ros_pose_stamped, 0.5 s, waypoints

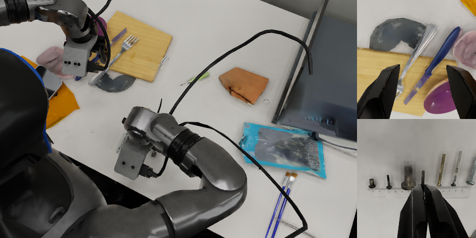R 185 -27 41, 0 2 -100, -22 98 2, 3. L 264 199 90, -1 2 -100, -45 89 2, 49. Camera 68 -202 756, 28 21 -94, 60 -80 0
right_pose: {position: {x: 0.1852, y: -0.0270, z: 0.0408}, orientation: {x: -0.111, y: 0.994, z: 0.010, w: 0.003}}
right_gripper: {position: 0.0027}
left_pose: {position: {x: 0.2641, y: 0.1993, z: 0.0896}, orientation: {x: 0.231, y: -0.973, z: -0.011, w: 0.004}}
left_gripper: {position: 0.0493}

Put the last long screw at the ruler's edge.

right_pose: {position: {x: 0.1803, y: -0.0193, z: 0.0372}, orientation: {x: -0.111, y: 0.994, z: 0.006, w: 0.000}}
right_gripper: {position: 0.0000}
left_pose: {position: {x: 0.2697, y: 0.2047, z: 0.0929}, orientation: {x: 0.239, y: -0.971, z: -0.005, w: 0.007}}
left_gripper: {position: 0.0495}
